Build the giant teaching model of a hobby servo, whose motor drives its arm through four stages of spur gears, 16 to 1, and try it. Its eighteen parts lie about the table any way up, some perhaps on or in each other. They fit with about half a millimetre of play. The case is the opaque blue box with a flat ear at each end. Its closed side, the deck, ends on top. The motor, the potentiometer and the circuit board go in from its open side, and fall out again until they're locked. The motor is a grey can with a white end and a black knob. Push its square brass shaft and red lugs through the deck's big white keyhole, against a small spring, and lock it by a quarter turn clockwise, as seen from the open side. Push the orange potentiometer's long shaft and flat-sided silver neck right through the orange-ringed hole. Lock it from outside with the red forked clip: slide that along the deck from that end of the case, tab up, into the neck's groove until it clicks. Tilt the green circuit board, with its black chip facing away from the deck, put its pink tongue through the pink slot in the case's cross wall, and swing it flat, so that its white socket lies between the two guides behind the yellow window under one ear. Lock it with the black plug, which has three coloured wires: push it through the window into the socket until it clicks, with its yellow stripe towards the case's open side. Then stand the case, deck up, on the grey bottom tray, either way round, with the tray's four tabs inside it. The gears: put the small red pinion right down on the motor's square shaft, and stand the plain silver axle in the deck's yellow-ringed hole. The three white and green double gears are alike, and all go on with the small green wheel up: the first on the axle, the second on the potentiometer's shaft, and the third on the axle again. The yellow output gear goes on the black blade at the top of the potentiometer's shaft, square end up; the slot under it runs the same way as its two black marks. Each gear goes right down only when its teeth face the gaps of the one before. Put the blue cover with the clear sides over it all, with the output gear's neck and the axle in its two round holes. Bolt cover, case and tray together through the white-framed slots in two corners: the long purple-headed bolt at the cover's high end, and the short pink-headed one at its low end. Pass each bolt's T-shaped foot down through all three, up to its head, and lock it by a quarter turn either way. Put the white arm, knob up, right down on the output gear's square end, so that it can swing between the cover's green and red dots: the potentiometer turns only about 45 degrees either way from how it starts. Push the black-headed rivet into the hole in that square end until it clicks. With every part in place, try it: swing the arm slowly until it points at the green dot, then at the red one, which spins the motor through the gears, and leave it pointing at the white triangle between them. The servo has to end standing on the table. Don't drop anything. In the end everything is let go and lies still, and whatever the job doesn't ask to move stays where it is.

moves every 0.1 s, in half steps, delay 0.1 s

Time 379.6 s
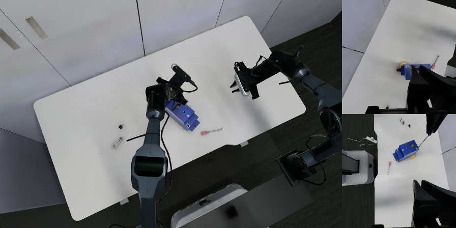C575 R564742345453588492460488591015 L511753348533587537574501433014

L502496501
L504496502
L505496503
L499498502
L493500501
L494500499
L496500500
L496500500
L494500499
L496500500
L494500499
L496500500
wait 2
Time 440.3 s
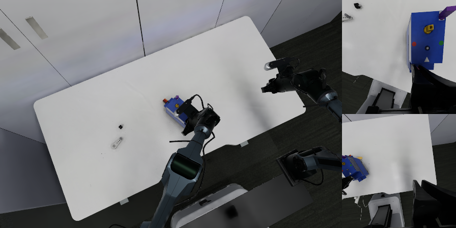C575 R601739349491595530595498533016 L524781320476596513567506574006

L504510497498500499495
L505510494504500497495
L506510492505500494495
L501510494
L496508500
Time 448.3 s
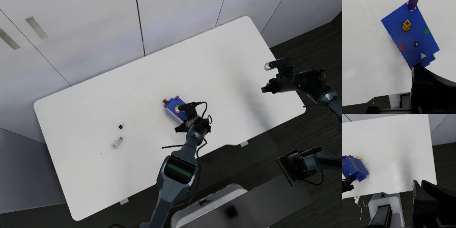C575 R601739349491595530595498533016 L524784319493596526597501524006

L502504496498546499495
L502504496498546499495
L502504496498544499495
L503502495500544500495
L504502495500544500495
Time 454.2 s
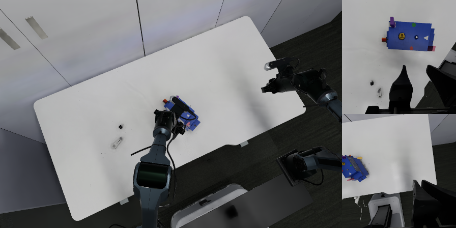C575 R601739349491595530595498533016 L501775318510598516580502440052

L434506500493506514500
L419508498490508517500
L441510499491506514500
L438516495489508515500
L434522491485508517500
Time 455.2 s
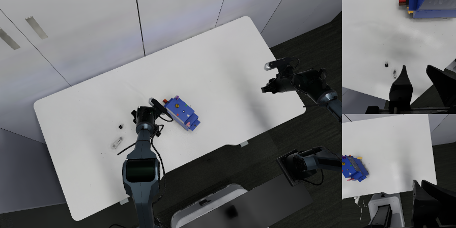C575 R601739349491595530595498533016 L475779314491600501575508434052

L444522487484508515500
L441524484483506512500
L437530479481504511500
L428536475478504514500
L445528481484504510500
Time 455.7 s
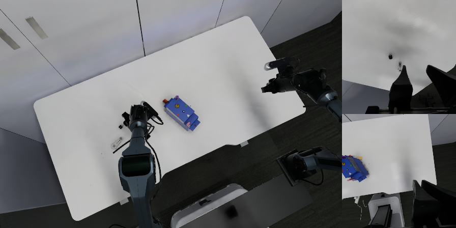C575 R601739349491595530595498533016 L462783309481598489573506432052

L444528478485500508500
L440532476484498506500
L436538472483496508500
L449532476486498507500
L457528478489496504500
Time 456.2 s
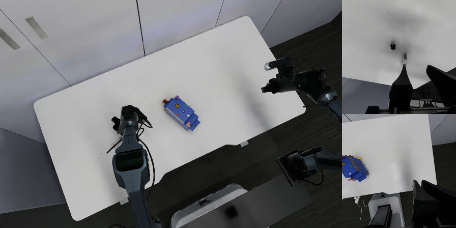C575 R601739349491595530595498533016 L451788304477595480574504433052

L464524483493494501500
L469524486494494499500
L472524485495494497500
L477520487496494498500
L483518490
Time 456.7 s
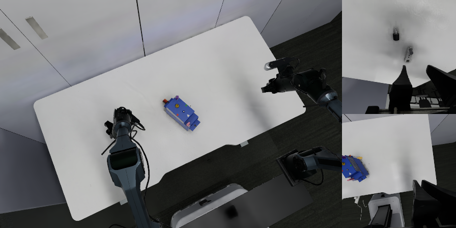C575 R601739349491595530595498533016 L444792300477594474578502437052

L486516493496498498500
L487516494496498498500
L486518496
L486516493496498498500
L491514496
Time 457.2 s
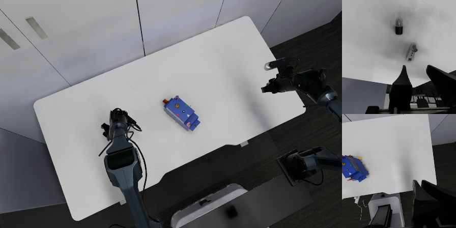C575 R601739349491595530595498533016 L441794299478594473579501439052

L496510498
L500508500
L500506500
L502506501
L502508501
L502506501
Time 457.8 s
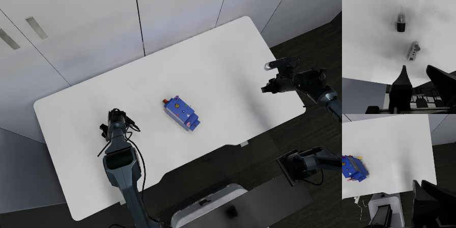C575 R601739349491595530595498533016 L440795298478593472580500440052

L502504501
hold
hold
hold
L497516496502508501494
L494526495502516501494
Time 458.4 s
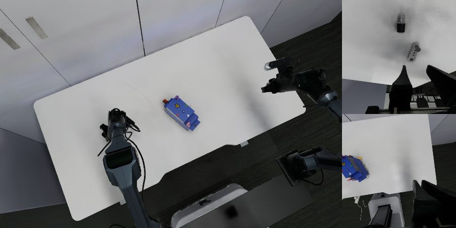C575 R601739349491595530595498533016 L440795298478593472579500439050

L492534494503520499500
L494530495503518499500
L494526495502512501500
L495524496
L495524496
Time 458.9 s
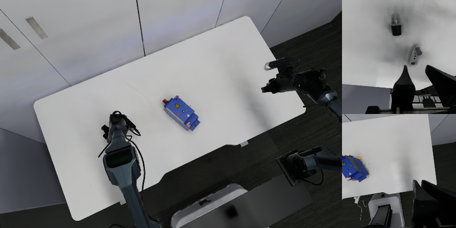C575 R601739349491595530595498533016 L439800298476594474573500432047

L495524496
L495522496
L495520496
L496514498
L497510501
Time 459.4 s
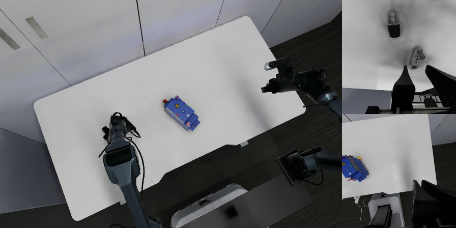C575 R601739349491595530595498533016 L439804297476594474572499431047

L497506501
L497506501
L497504501
L497504501
hold
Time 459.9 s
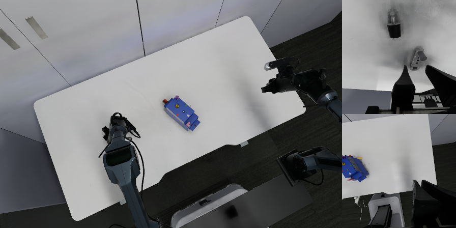C575 R601739349491595530595498533016 L439804297476594475572500431047

hold
hold
hold
L500500500500500500462
L500500500500500500462
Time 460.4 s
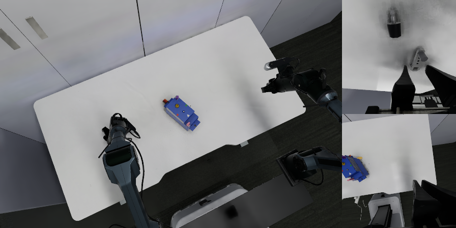C575 R601739349491595530595498533016 L439805297476594475572500431040

L500498500500500500477
L500500500500500500487
L500500500500500500487
L499500502500500500487
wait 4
L500476500
L500452500
L514434509497514496490
L531426514494530495490
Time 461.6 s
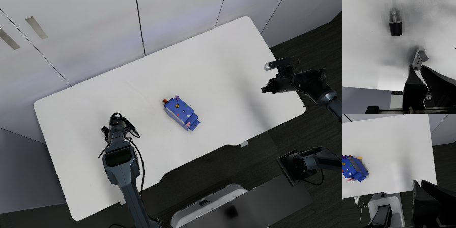C575 R601739349491595530595498533016 L438800298475594476571501430023

L552432522492542494490
L572438529492548494490
L581444534492546494490
L581448536494542495490
L565458526495532496490
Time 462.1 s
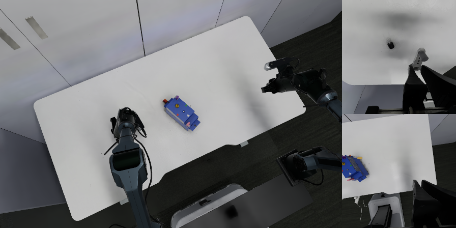C575 R601739349491595530595498533016 L449789304471594480547496412023

L564458532500530496490
L568456539502532496490
L564458537502530496490
L570456539504532497490
L574456541504532497490
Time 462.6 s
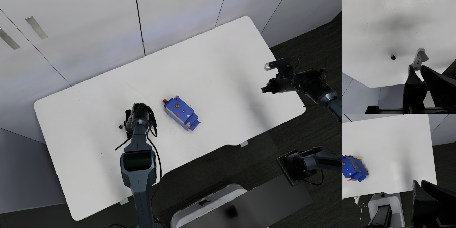C575 R601739349491595530595498533016 L460783311469594487527496404023

L571458538504530497490
L574458541504530497490
L576458540504532497490
L576460540504530497490
L581460540504532497490
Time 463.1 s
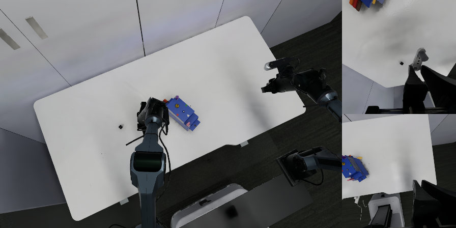C575 R601739349491595530595498533016 L472778318468595495508498400023

L582460541505532498490
L579464539504532497490
L581468538504532497490
L583472539504532497490
L581478536504530497490
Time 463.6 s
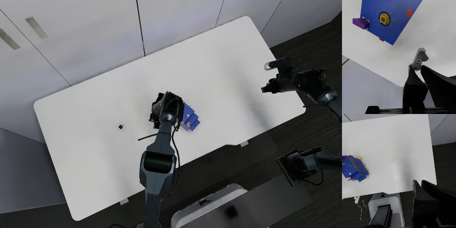C575 R601739349491595530595498533016 L488771329469595508483503401023

L584480537501532498490
L584482537501534498490
L578484532500532500490
L570494526497532501490
L560500519496530500490
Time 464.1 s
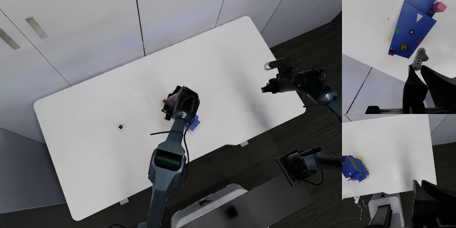C575 R601739349491595530595498533016 L502768337472594517462505408023

L550504515495526502490
L541502511495522502490
L531508504496516500490
L522510499496512500490
L517514497496508500490
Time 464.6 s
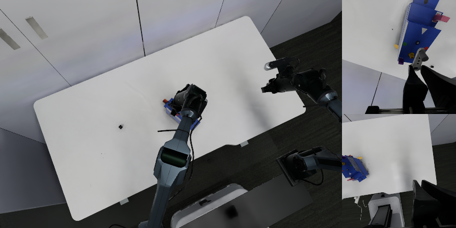C575 R601739349491595530595498533016 L508771340472594518450502413023

L516514499496506498490
L515514501496506498490
L517512501498508499490
L515508501498506499490
L515502501
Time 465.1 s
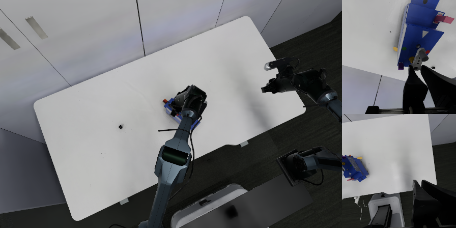C575 R601739349491595530595498533016 L508774340472594517448500415023

L515498501
L515494501
L515494501
L515494501
L513494500
L509496500
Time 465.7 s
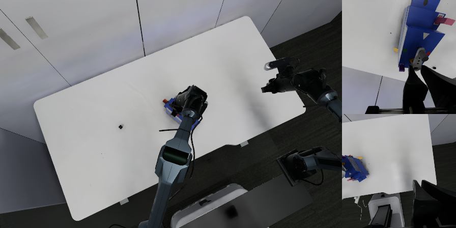C575 R601739349491595530595498533016 L509774340472595517447500415023

L503498499
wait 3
L497504496
L498506495
L498510495
L499510497
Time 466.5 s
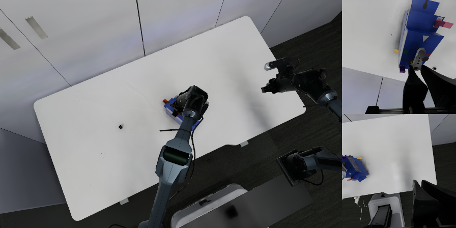C575 R601739349491595530595498533016 L510775339473595516446499416023

L499508502
L500508504
L497508505
L495510506
L495510506
L497510507
L495510506
L495510506
L496510505
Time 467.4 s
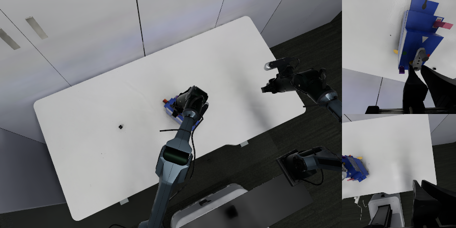C575 R601739349491595530595498533016 L510775340473595517446499416023

L496510505
L496510505
L496510503
L497508501
L498508499
hold
L499492497
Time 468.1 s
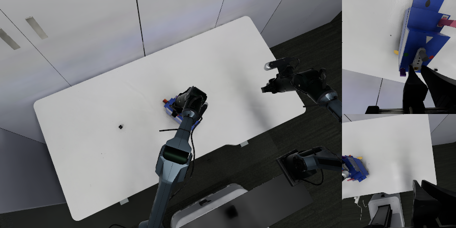C575 R601739349491595530595498533016 L510778340473595517446500416023

L499492497
L499494497
L498494499
L500494500
L500494500
L500496500
hold
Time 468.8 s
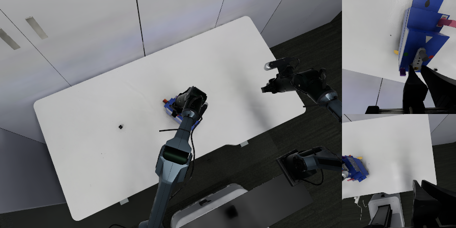C575 R601739349491595530595498533016 L510777340473595517446500416023

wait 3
L500504500
L500508500
L500510500
L499512497
L499510497
L499510497
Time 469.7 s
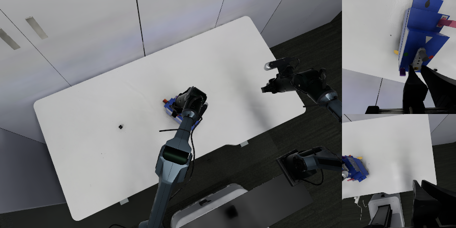C575 R601739349491595530595498533016 L510778340474595517446500416023

L498506499
L499506497
L499506497
L499506497
L499506497
L499504497
L499504497
L499504497
L499504497
L499504497
L499504497
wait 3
L500500500498500499514
L499498502500500500508
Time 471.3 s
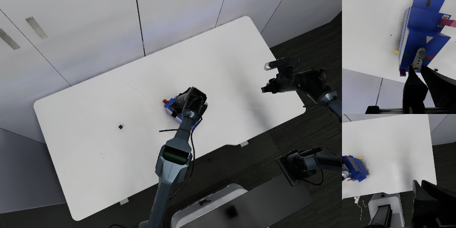C575 R601739349491595530595498533016 L510778340473595518446500416025

hold
L500492504
L498492504
L498492504
L498492504
L498494504
L498494504
L498494504
L499494502
L499494502
L501494503
L501496503
L501496503
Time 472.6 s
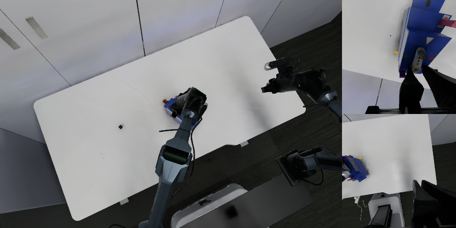C575 R601739349491595530595498533016 L509778340473595517446500416031

L501496503
hold
hold
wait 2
L506482496
L511466494
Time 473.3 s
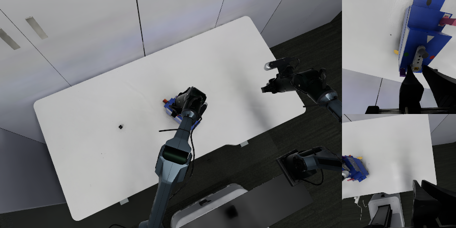C575 R601739349491595530595498533016 L509778340473595517447500415031

L515452492
L519444491
L519460493
L513480495
L511496496
